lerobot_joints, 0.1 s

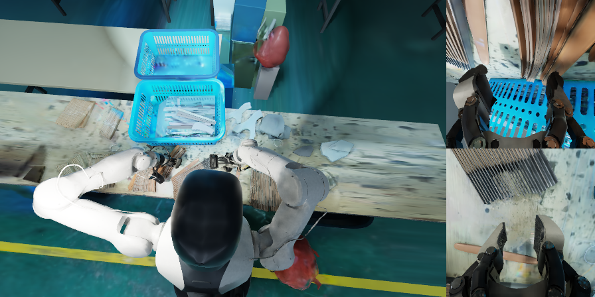R joints 62 -85 -69 -110 9 -32 -6, 353 -23 90, -3 50 -86, 99 13 4, 37. L joints 112 32 -94 -122 151 4 22, 370 249 48, 28 -41 -87, 46 85 -26, 72. Camera 77 -45 1072, 35 2 -94, 8 -100 1
{"right_j1.pos": 62.4, "right_j2.pos": -85.2, "right_j3.pos": -68.7, "right_j4.pos": -110.1, "right_j5.pos": 8.7, "right_j6.pos": -32.5, "right_j7.pos": -6.2, "right_grip.pos": 31, "left_j1.pos": 111.7, "left_j2.pos": 32.3, "left_j3.pos": -94.0, "left_j4.pos": -121.6, "left_j5.pos": 151.0, "left_j6.pos": 3.7, "left_j7.pos": 21.9, "left_grip.pos": 60}

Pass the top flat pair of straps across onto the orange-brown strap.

{"right_j1.pos": 62.4, "right_j2.pos": -85.2, "right_j3.pos": -68.7, "right_j4.pos": -110.1, "right_j5.pos": 8.7, "right_j6.pos": -32.5, "right_j7.pos": -6.2, "right_grip.pos": 31, "left_j1.pos": 108.1, "left_j2.pos": 35.0, "left_j3.pos": -91.2, "left_j4.pos": -124.1, "left_j5.pos": 154.1, "left_j6.pos": -4.8, "left_j7.pos": 20.9, "left_grip.pos": 27}
